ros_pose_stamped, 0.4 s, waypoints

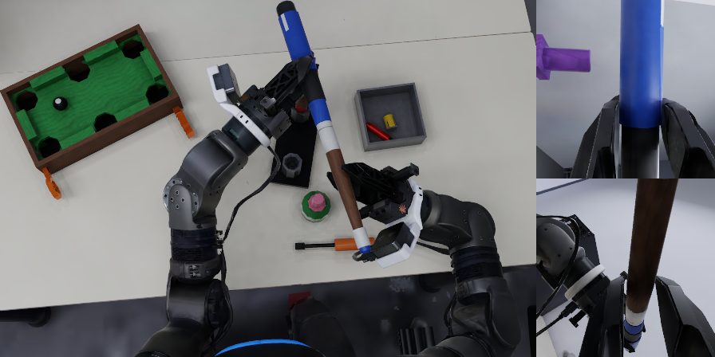R 260 -110 254, 28 78 57, 10 -61 79, 18. L 400 -85 256, 63 -76 16, 0 20 98, 27. Camera 75 -3 946, 26 -3 -96, -10 -100 0
right_pose: {position: {x: 0.2603, y: -0.1102, z: 0.2543}, orientation: {x: 0.148, y: 0.441, z: 0.885, w: 0.017}}
right_gripper: {position: 0.0178}
left_pose: {position: {x: 0.3997, y: -0.0846, z: 0.2561}, orientation: {x: 0.596, y: 0.256, z: 0.211, w: 0.732}}
left_gripper: {position: 0.0271}

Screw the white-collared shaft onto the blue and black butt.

right_pose: {position: {x: 0.2604, y: -0.1099, z: 0.2553}, orientation: {x: 0.159, y: 0.367, z: 0.916, w: 0.000}}
right_gripper: {position: 0.0000}
left_pose: {position: {x: 0.3986, y: -0.0848, z: 0.2565}, orientation: {x: 0.532, y: 0.262, z: 0.195, w: 0.781}}
left_gripper: {position: 0.0000}
